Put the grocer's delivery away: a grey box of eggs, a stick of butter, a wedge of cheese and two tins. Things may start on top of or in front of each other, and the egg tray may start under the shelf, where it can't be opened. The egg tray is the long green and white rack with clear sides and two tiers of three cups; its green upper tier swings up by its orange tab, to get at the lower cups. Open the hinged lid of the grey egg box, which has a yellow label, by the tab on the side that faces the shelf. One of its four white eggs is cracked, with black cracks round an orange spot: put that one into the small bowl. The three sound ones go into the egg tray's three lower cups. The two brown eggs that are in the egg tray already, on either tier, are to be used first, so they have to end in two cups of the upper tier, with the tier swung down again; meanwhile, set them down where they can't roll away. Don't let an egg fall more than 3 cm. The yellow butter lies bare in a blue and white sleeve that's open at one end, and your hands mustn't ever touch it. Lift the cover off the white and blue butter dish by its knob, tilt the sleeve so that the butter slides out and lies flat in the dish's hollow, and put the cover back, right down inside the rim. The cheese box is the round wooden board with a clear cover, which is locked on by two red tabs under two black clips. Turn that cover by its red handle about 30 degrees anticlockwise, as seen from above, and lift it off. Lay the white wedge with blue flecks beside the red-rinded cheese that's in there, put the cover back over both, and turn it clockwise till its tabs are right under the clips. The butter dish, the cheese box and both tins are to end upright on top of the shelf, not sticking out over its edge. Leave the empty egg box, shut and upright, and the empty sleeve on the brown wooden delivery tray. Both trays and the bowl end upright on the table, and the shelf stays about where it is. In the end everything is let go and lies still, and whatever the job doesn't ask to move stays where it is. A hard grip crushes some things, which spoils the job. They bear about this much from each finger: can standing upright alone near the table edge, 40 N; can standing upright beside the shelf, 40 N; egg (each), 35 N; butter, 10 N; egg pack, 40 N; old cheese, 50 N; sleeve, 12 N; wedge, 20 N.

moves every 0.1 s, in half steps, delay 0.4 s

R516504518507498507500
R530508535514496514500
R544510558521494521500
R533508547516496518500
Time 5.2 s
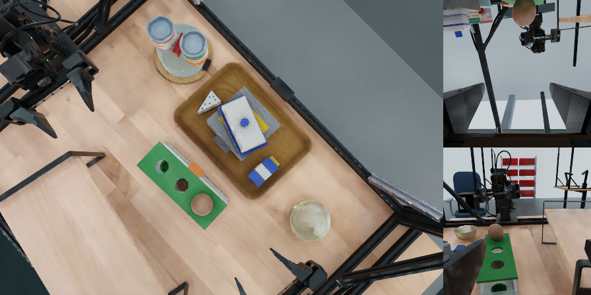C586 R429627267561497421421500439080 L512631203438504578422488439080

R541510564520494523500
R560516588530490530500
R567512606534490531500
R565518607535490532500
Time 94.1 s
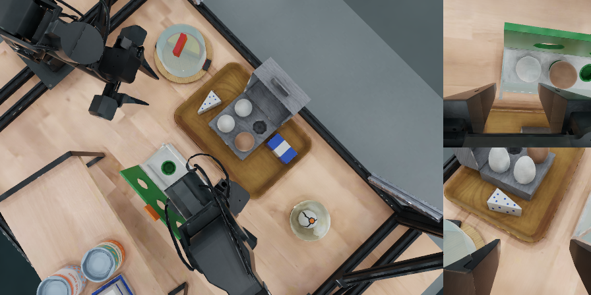C586 R464645286560576477470495405056 L492654220487599499420490559051

R592526467511484548500 L578476459541438490519
R576532474510486541500 L576476460541438490500
R548532483507490530500 L566476465535444490500
R524530490506492523500 L559480469533452490500
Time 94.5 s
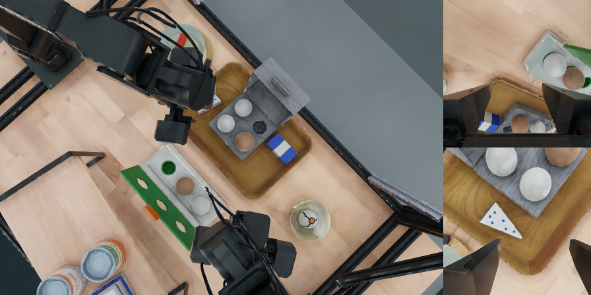C586 R483650279533594490483496401056 L506648213489598517403486520061

R510516496501496510500 L541486476523466494500
R503506500 L528492483516476496500
L513496493507488499500
L504500499
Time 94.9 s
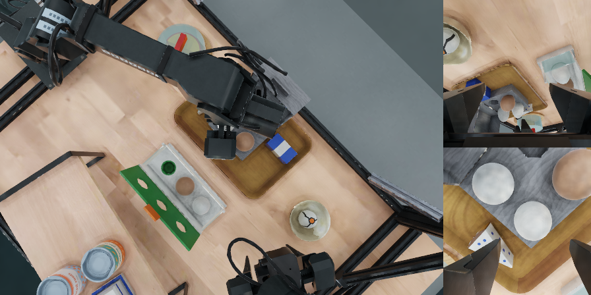C586 R499656274504600500494500400056 L521643205483591537404493474079

hold
hold
hold
hold
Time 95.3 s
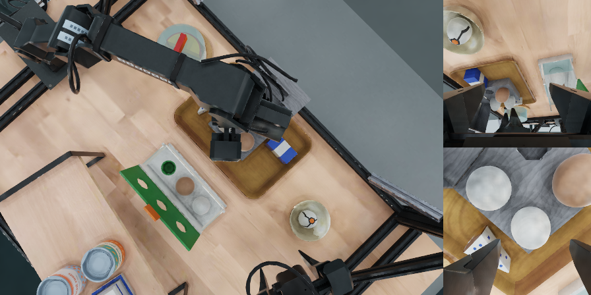C586 R500658273500600500496500400056 L527641201478587544410499457079

hold
R500514500
R501530501
R500542500
R501544499
R500536500
R501528501
R500520500
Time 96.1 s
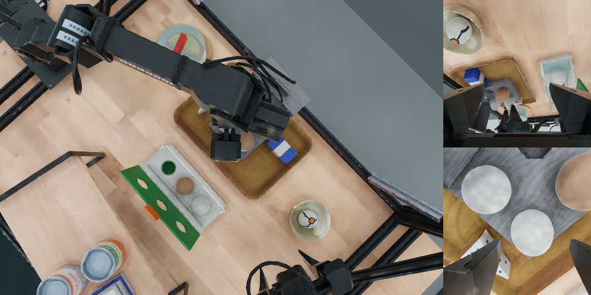C586 R500662273500600500496500400056 L527641201478587544410499457079

R499518499
R497512500501500501494
R500504500500500500494
R501500501500498500488
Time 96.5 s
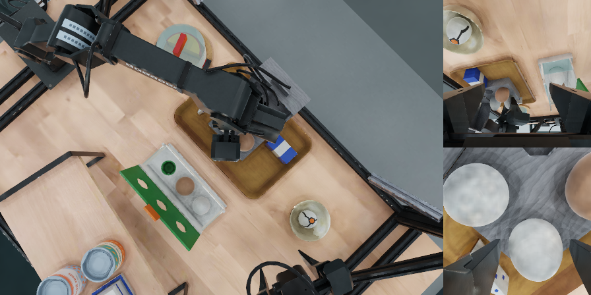C586 R500668273500600500496500400056 L527641201478587544410499457079

R501500501500500500488
R499500501500500500488
R499500499500500500490
R500502500500500500494
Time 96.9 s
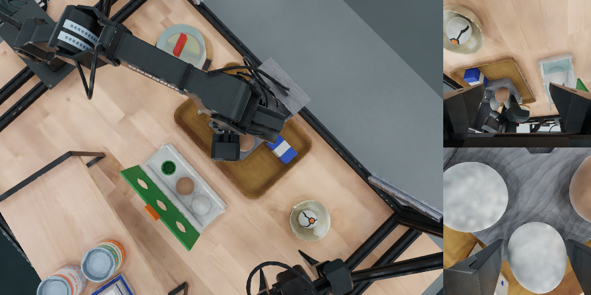C586 R500670273500600500496500400049 L527641201478587544410499457079

R500500500500500500494
R499478501500500500494
R499458501500500500504
R497446497500496500500
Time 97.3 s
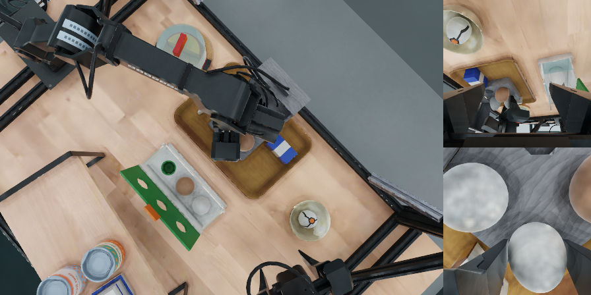C586 R500670273500600500496500400043 L527641201477587544410499457079

R494444494500492500500
R469454477500478500500
R446462461500466500500
R419478439499452501500
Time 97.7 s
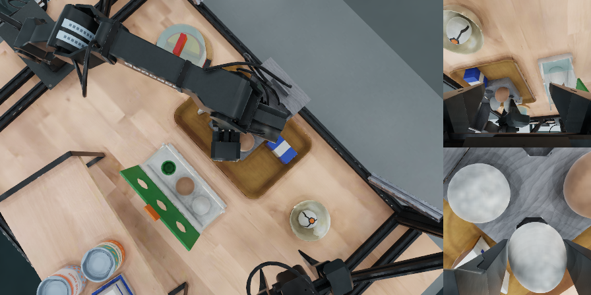C586 R500665273499600500497500400043 L527641201477587544410499457079

R407482429499444501500
R399494425499442501500
R399498425500442500500
R412512435500450500500
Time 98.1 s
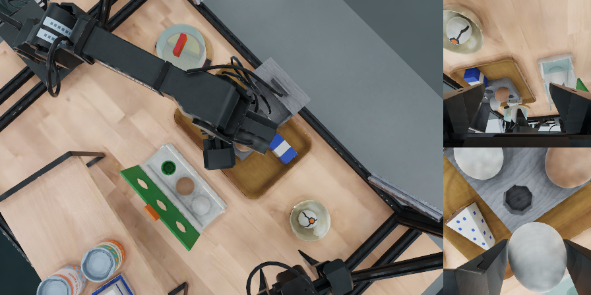C586 R495657269499600500510501400043 L527641201477587544410499457079

R426518446500456500500
R456524468499470501500
R475526480500478500500
R493516493500490500500
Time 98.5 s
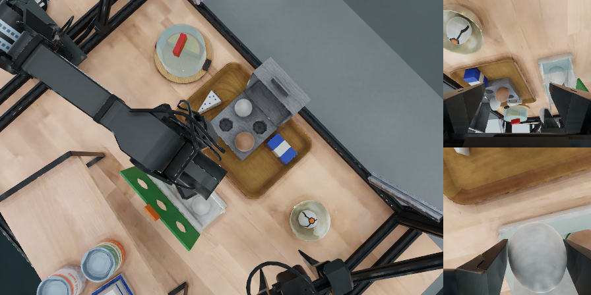C586 R473656253499600500551501414043 L527641201478587544410499457079

R497504497
hold
hold
hold
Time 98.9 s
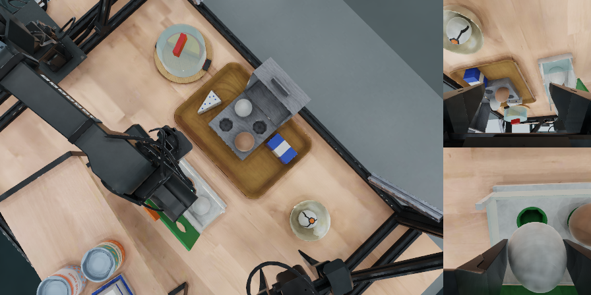C586 R465660246499600500567501426043 L527641201478587544410499457079

hold
R503514500
R501526499499500499500
R500538500
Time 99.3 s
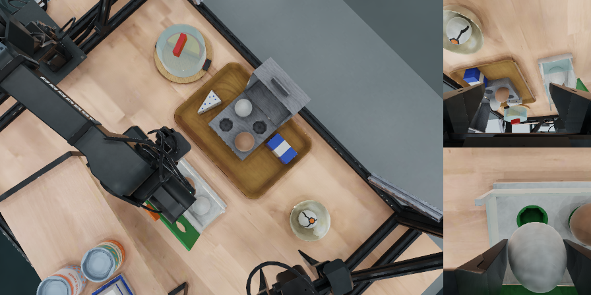C586 R465660246499600500568501426043 L527641201478587544410499457079

R501544501
R501540499
R500534500
R500526500
R500520500
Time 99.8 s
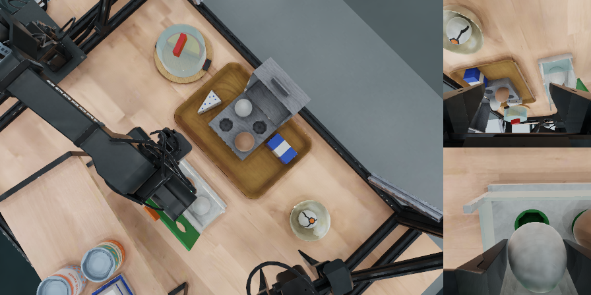C586 R465665246499600500568500426043 L527641201478587544410499457079

R500508500500500500514
R500502500500500500508
hold
hold
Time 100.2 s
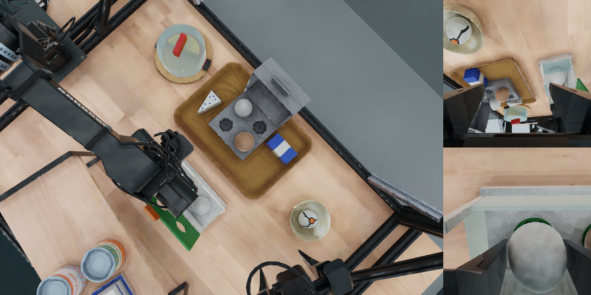C586 R465672246499600500568500426043 L527641201478587544410499457079

hold
hold
hold
R499482501
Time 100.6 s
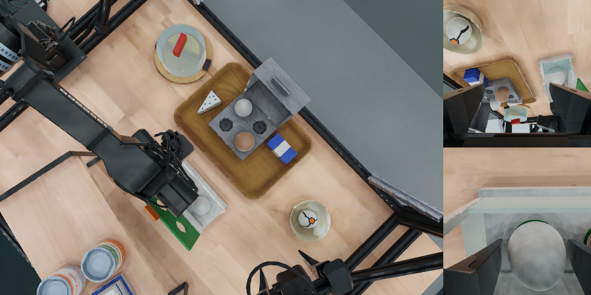C586 R465673246499600500568500426051 L527641201478587544410499457079

R499460501
R500442500
R497438500
R513450487503500497500
R528464474507498493500
R544476462510500487500
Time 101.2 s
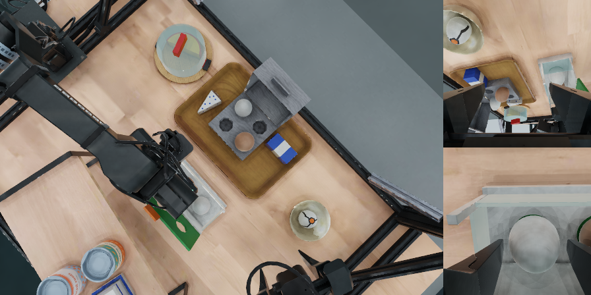C586 R465667246499600500568500426051 L527641201478587544410499457079

R551484452511500486500
R544498462508500489506
R530510473507498493506
R514510489506498497505
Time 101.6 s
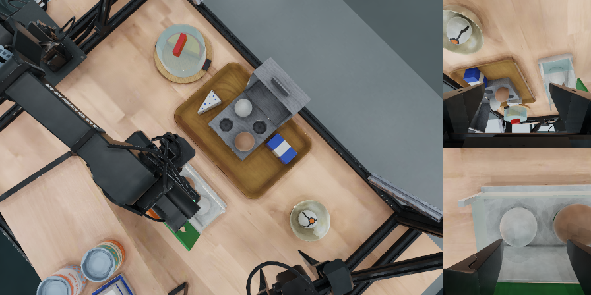C586 R469658243503600503568500426051 L527641201478587544410499457079

R506502497
hold
hold
hold
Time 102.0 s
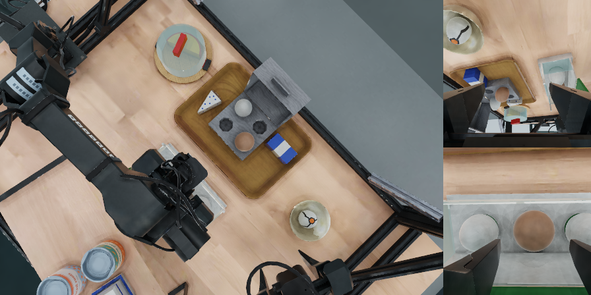C586 R476658236510599508568500426056 L527641201478587544410499457080

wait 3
R499514499
R501528499497502500500
R500540500
R500544500
R500538500
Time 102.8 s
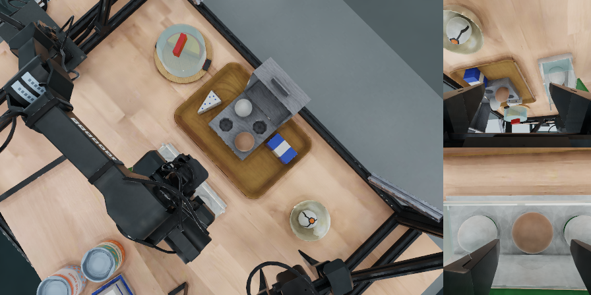C586 R477659236510599509568500427057 L527641201478587544410499457080

R500534500
R499526501
R500520500
R499510501501500501494
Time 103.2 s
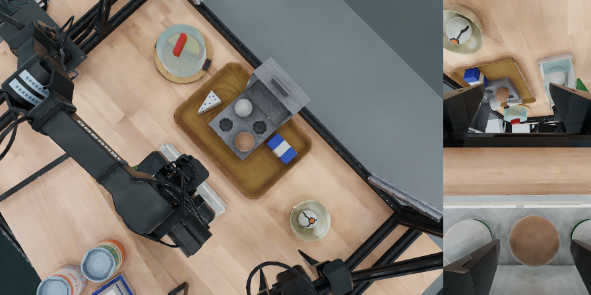C586 R477666236510599508568500427057 L527641201478587544410499457080

R500502500500500500494
R500500500500500500488
R499500501501500501488
R500500500500500500488
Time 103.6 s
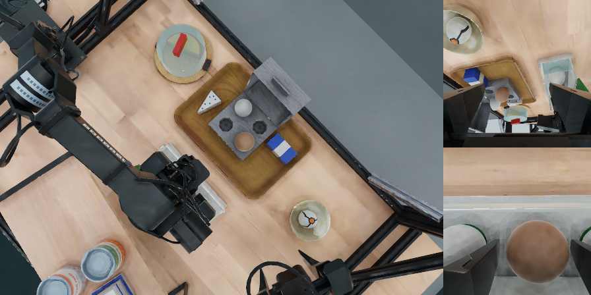C586 R477671236510599508568499427057 L527641201478587544410499457080

R501502501500500500490
R499500501500500500494
R499500499500500500494
R499480501500500500494
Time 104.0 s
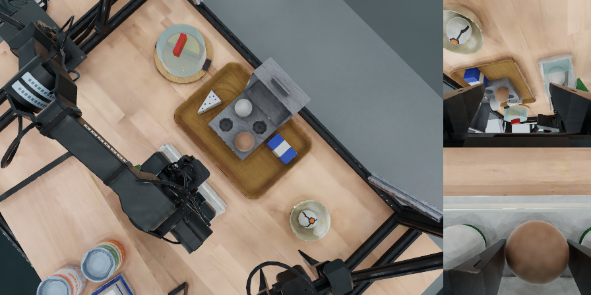C586 R477671235509599508568500427046 L527641201478587544410499457080

R500462503500500500504
R499440501
R499430499
R503438508
